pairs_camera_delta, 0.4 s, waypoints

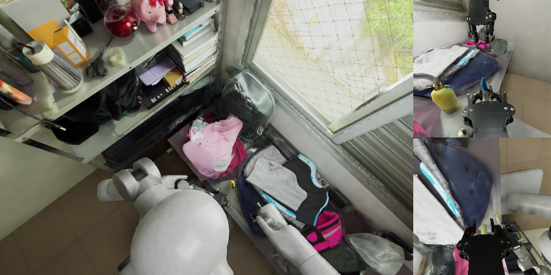R 238 365 963, 0 31 95, -84 52 -16, 36. L 108 355 1075, 92 39 9, -35 89 -29, 17. Camera 1201, 0 -31 -95

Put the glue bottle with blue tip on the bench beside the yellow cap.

R: position x=+0 y=+0 z=+0 grip=+1 | L: position x=+0 y=+1 z=+3 rotation rx=+0.0 ry=-0.1 rz=+0.4 grip=+17
